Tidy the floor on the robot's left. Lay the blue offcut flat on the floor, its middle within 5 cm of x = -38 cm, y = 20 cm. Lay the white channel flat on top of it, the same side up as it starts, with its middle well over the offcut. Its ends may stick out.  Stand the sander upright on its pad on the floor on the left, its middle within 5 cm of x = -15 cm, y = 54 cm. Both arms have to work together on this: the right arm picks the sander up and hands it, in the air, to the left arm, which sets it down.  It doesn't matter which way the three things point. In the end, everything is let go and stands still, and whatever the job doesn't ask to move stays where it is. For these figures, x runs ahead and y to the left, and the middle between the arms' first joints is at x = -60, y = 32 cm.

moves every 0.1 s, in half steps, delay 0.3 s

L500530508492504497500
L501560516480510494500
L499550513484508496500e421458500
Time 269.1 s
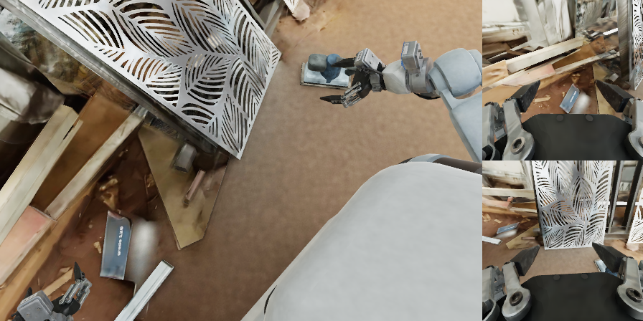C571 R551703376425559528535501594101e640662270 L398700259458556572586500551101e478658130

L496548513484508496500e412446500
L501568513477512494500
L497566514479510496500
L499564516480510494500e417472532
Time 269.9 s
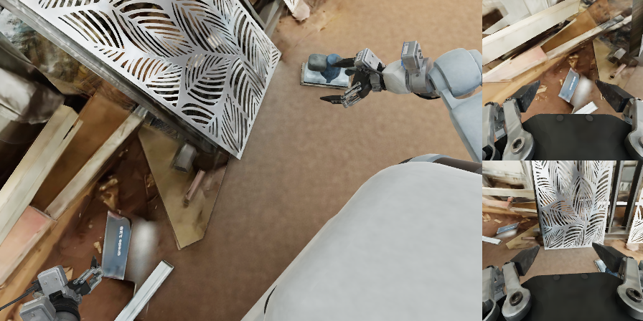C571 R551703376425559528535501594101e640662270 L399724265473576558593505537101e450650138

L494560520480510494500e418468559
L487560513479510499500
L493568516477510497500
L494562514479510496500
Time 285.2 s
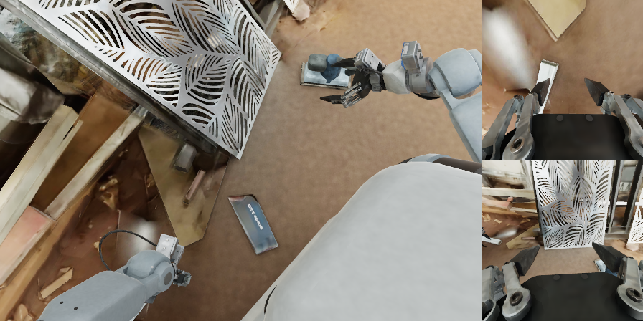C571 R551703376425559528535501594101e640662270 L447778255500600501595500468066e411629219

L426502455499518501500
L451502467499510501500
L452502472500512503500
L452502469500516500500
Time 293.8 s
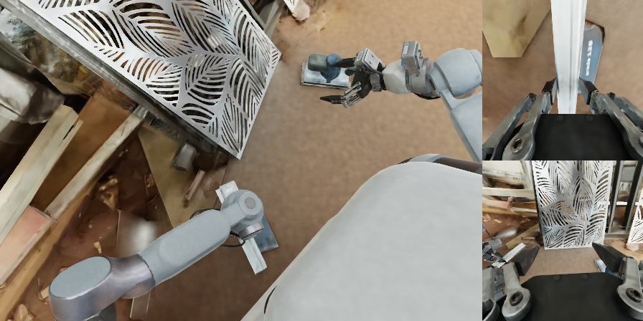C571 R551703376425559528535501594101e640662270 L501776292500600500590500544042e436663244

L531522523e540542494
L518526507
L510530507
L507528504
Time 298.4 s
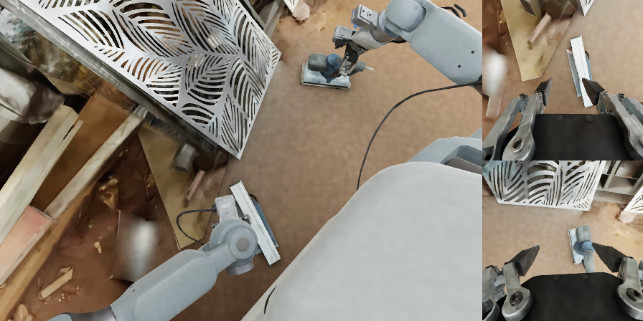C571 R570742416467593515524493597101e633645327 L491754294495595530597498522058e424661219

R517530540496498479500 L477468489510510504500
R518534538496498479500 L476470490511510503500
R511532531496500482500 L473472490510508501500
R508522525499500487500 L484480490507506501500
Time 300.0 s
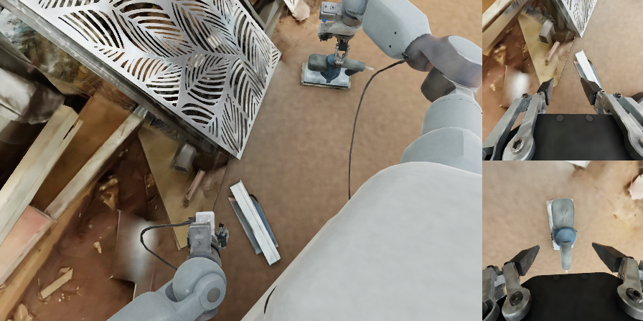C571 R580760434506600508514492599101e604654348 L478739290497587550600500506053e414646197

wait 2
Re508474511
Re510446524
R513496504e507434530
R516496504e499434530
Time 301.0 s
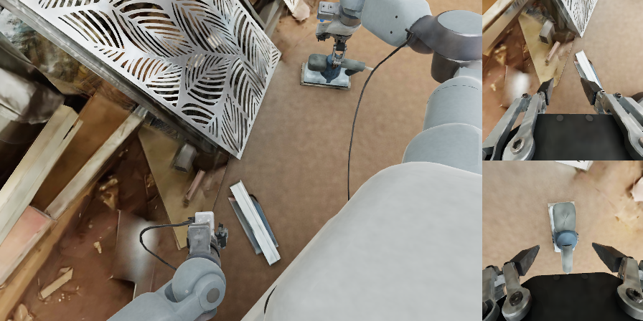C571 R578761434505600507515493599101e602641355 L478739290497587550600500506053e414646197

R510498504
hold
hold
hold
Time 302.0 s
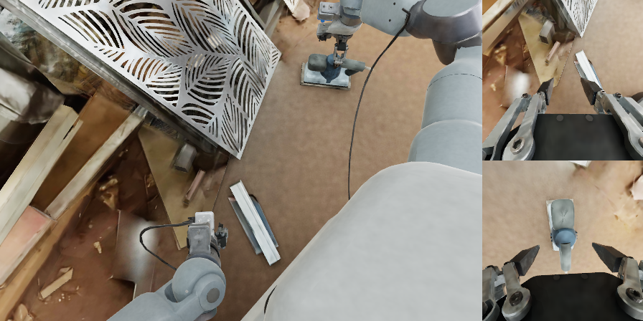C571 R579762434507600507514492599101e597633359 L478739290497587550600500506053e414646197

R500516500
R503516500
R503518500499500501500
R501516499
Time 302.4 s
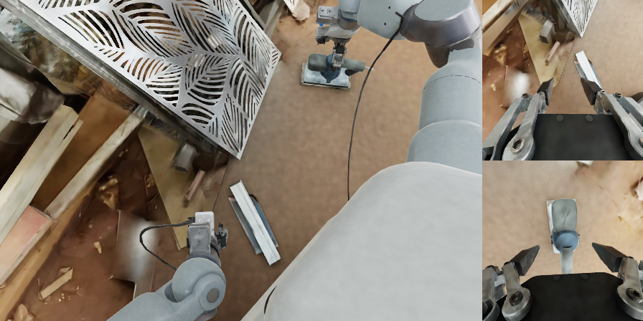C571 R579765434506600507514493599101e595636359 L478739290497587550600500506053e414646197

R504514501
R503518500500498500500
R501516499
R503516500
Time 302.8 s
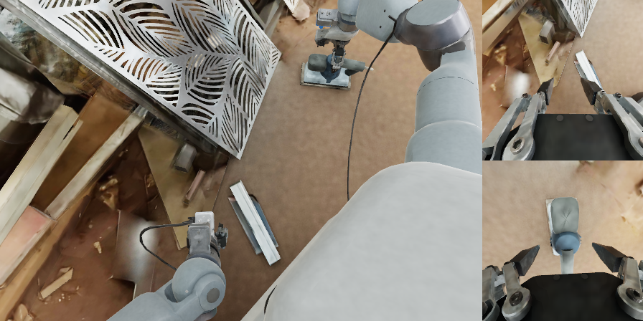C571 R579768435505600506514493599101e593639359 L478739290497587550600500506053e414646196

R504518501
R503516500
R503516500
R503516500
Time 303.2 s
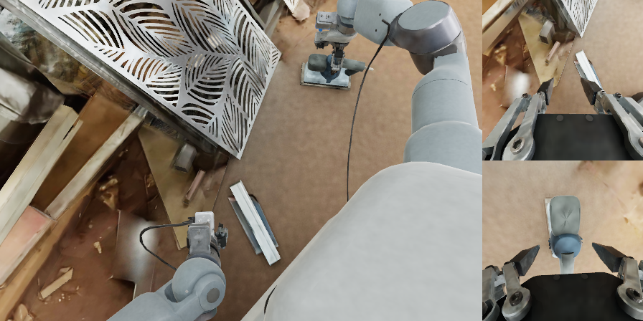C571 R579772435505600506512493599101e590642359 L478739290497587550600500506053e414646196

R504516499
R504508499
R503508500
R503510500
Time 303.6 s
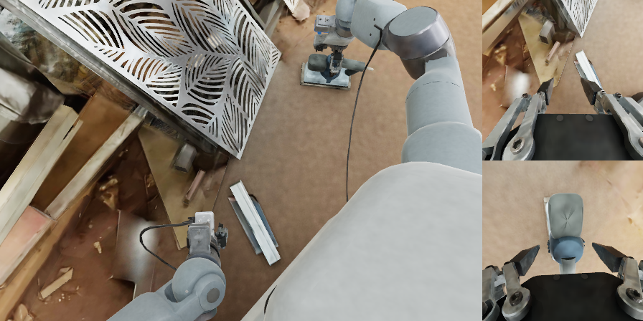C571 R580775435505600506512493599101e587645359 L478739290497587550600500506053e414646196

R501512499
R503512500
R501508499
R503504497499502501460
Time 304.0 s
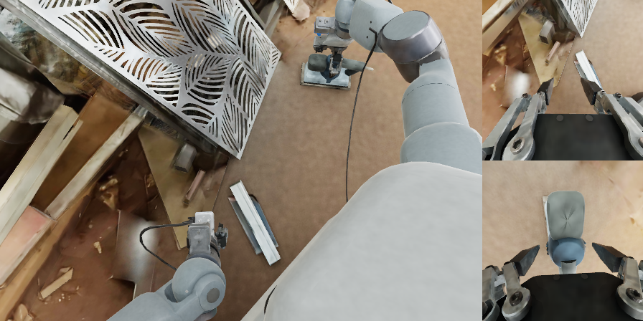C571 R580776435505600506512493599101e585647358 L478739290497587550600500506053e414646196

R504500499499502501460
R503500500500500500460
R499502499500500500460
R499502499500500500460
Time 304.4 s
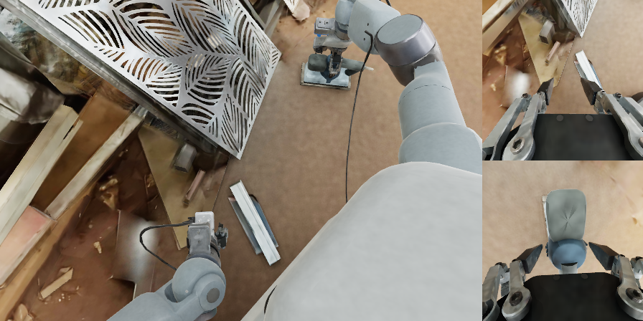C571 R580777435505600506513493599073e583649358 L478739290497587550600500506053e414646196

R499500499500500500460
hold
hold
hold
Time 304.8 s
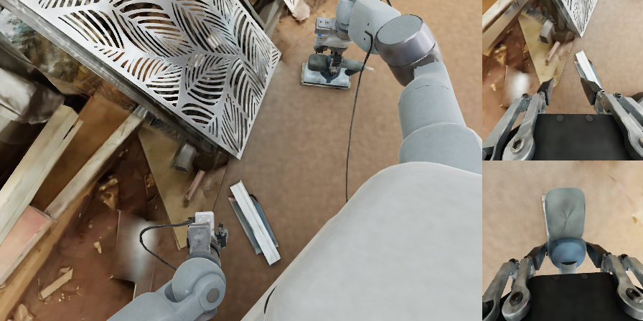C571 R580777435505600506513493599073e583649358 L478739290497587550600500506053e414646196

hold
R503476494
R507452490
R503422477501508501490
R497406472504516501490
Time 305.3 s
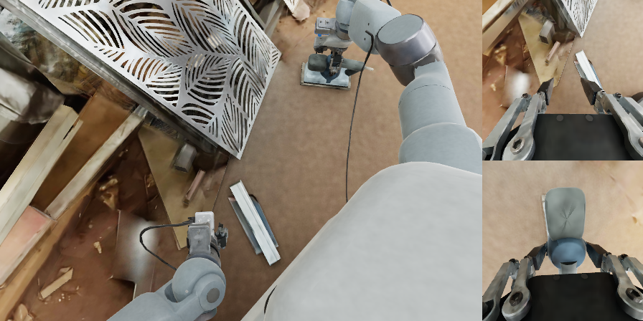C571 R580777434505600506513494599073e588645358 L478739290497587550600500506053e414646196

R472434449500518503490
R446468438500516506490
R438482435499516507490
R465484462500512503490
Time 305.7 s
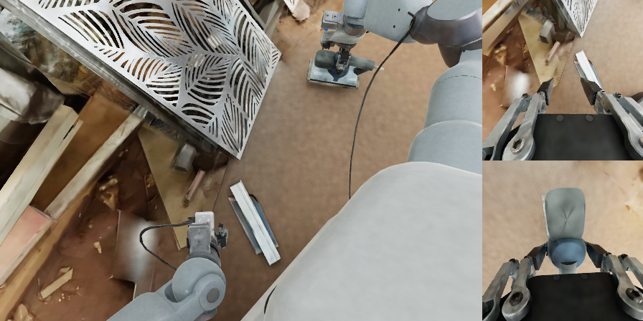C571 R583763427508599506523492597073e602632357 L478739290497587550600500506053e414646196

R480486469503512500490
R477486460503518500490
R463488443501520501490
R470488462501512501490
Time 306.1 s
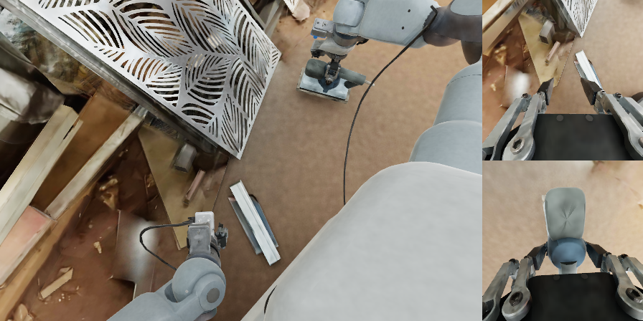C571 R574761415507600505533493594073e608626356 L478739290497587550600500506053e414646196

R475486466501510499490
R472488458503518500490
R459488445501516501490
R466490460501510501490e484476507
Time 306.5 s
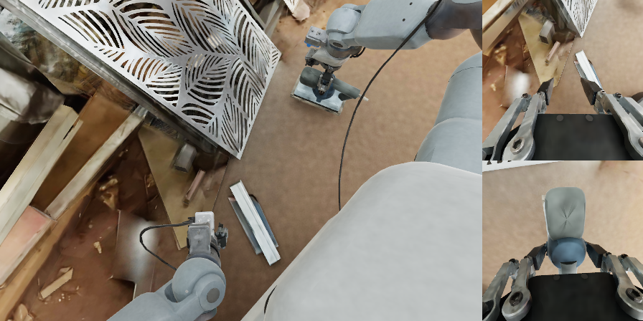C571 R569761405507600503545494589073e606618358 L478739290497587550600500506053e414646196

R469490463500510500490e489482506
R466488460503516500490
R453490445501518501490
R462492459500512503490
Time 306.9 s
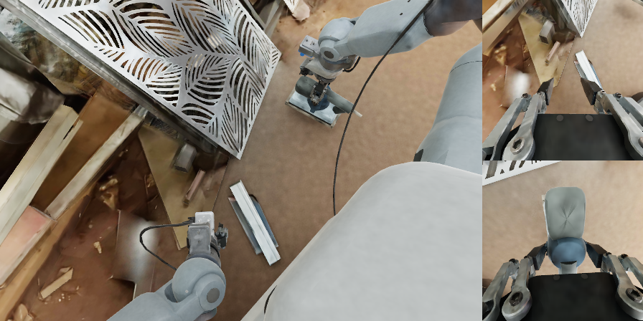C571 R563760394508600503555493583073e604613359 L478739290497587550600500506053e414646196

R465492462500512503490e482482507
R463490458504518501490e475478511
R455488443501516501490
R465492459500510503490
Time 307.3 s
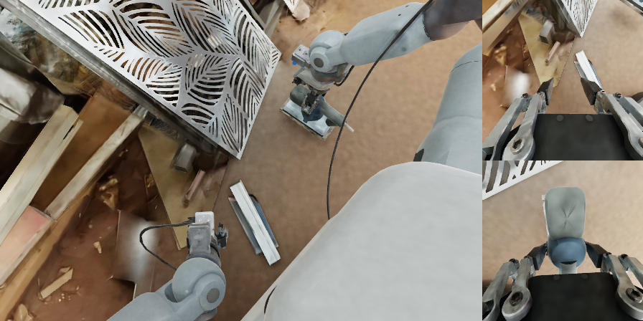C571 R558759385508600502563494577073e603613359 L478739290497587550600500506053e414646196

R465492465501512501490
R458492460503518500490e469492511
R445492442500516503490e462492513
R460492460500510503490
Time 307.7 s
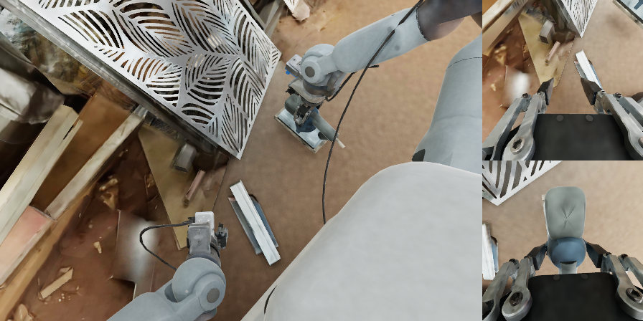C571 R552758375508600501572493569073e599610361 L478739290497587550600500506053e414646196

R468494467501512501490
R456494462503518500490
R441492443500518503490
R453492459500510503490
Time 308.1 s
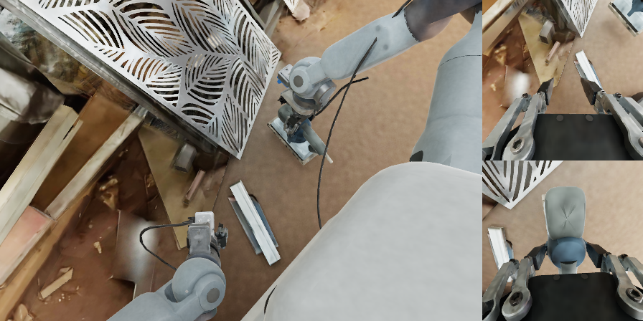C571 R545758365509600501581492559073e593610363 L478739290497587550600500506053e414646196

R460494466501510501490
R453496462501518501490
R438494446500518503490
R453494465500510503490
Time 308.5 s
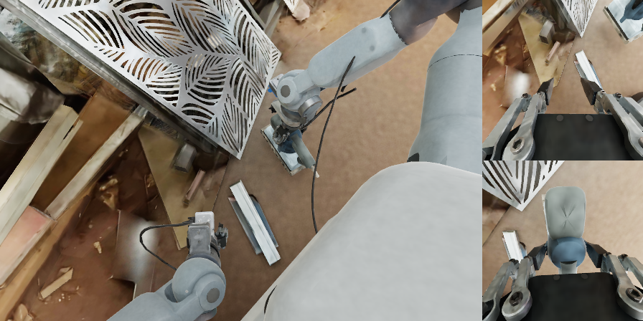C571 R537757356508600500586493550073e588611364 L478739290497587550600500506053e414646196

R456494470499510501490e487528501
R451496465500518500490e484538501
R432496452500520503490
R448494467501512504490
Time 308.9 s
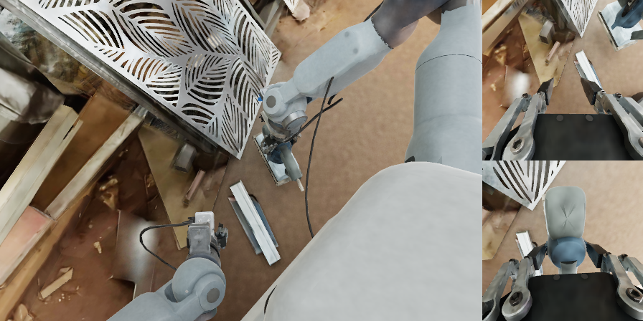C571 R529757347509600499592492539073e580615366 L478739290497587550600500506053e414646196

R453494470500512503490e487536499
R448498467500518500490e484550496
R429496455500520503490
R443494472501514504490
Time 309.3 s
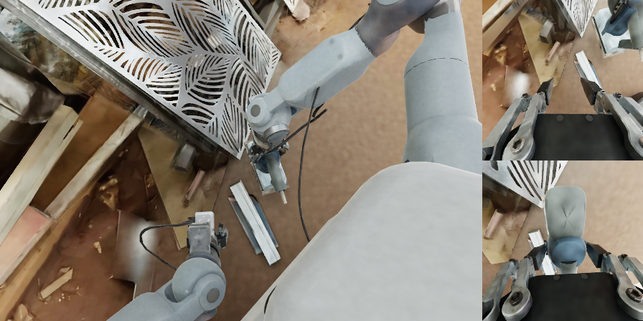C571 R520757339509600499596492528073e575621366 L478739290497587550600500506053e414646196

R449496477500514503490e484542493
R445498473500518500490e480556489
R425496459500520503490
R442494473500514503490
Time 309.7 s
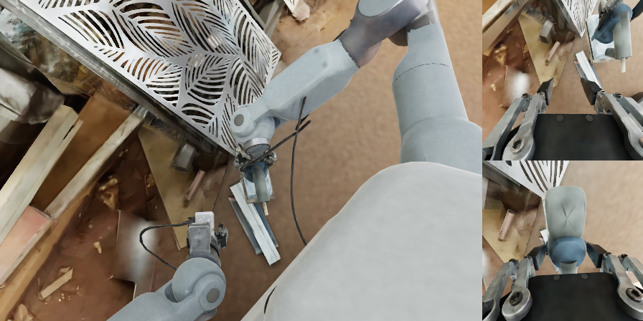C571 R510757332509600498598492516073e570630365 L478739290497587550600500506053e414646196

R448496479e479542487
R445498476e472552483
R424496460
R441492474
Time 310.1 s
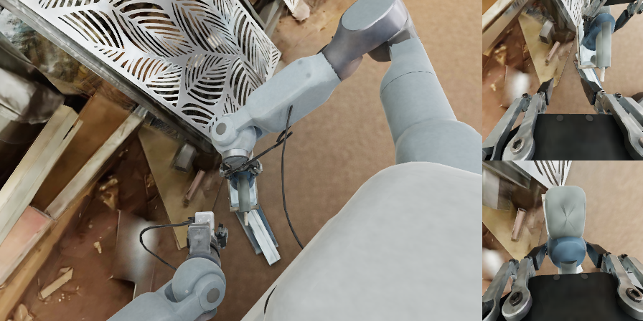C571 R500757326509600497599491507073e564638363 L478739290497587550600500506053e414646196

R453494484e480536483
R458496483e484546479
R449496472
R455492477
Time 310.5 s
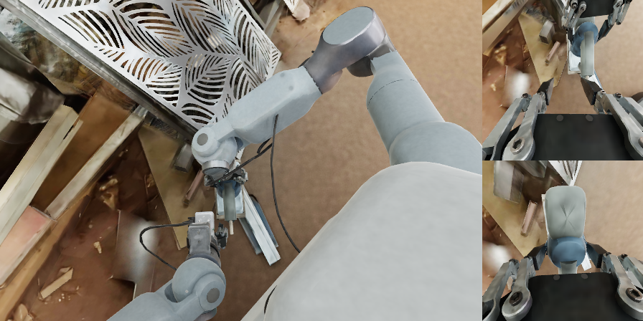C571 R490757320508600497599492508073e557645360 L478739290497587550600500506053e414646196

R467494493e490526484
R475494494e499528484
R475494489
R476492490
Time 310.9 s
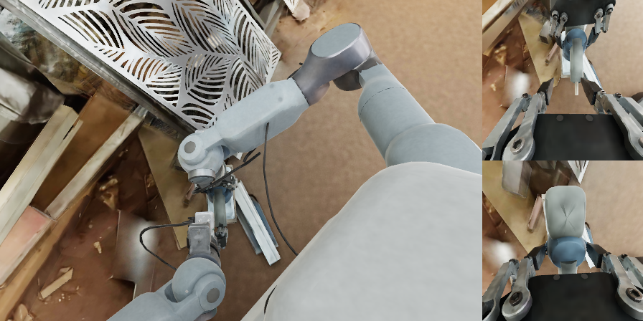C571 R483757316508600497599492508073e553652357 L478739290497587550600500506053e414646196

R477492494
R480492497e497514492
R479492496e499516490
R479492493
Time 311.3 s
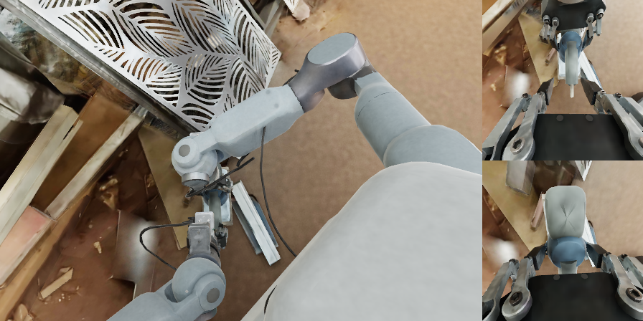C571 R480758314508600497599492507073e551656354 L478739290497587550600500506053e414646196

R483492494
R487492499
R489492503
R490492501
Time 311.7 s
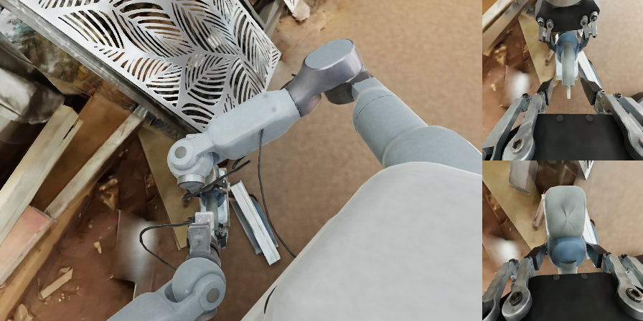C571 R478758313508600497599492507073e550658353 L478739290497587550600500506053e414646196

R489492500
R489492500
R489492500
R490492501
R490492501
R493494501
R494496500
R496496501
R497498500
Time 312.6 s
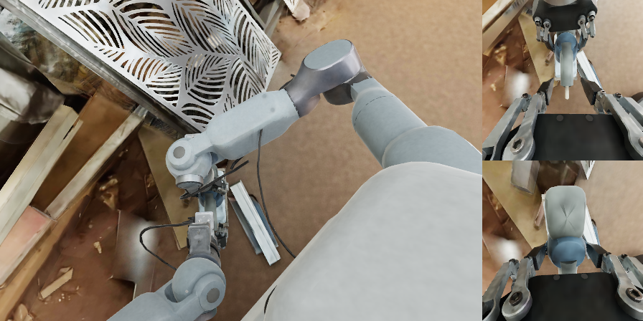C571 R477757313508600497599492507073e550658352 L478739290497587550600500506053e414646197

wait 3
L500504503
L499510507
L499514510
L499514510503500500500
L499510507
L500514503
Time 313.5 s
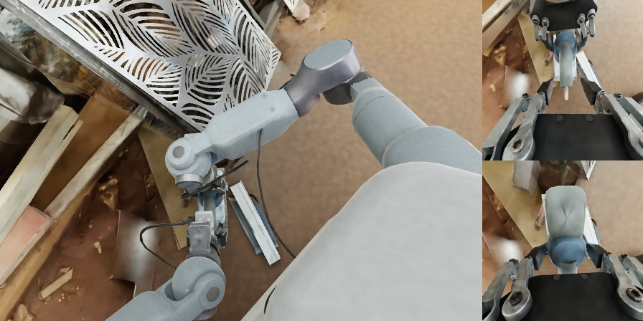C571 R477757313508600497599493507073e550658352 L478740291497587550600500506053e414646197

L499514507
L500514508
L499514510
L499512507
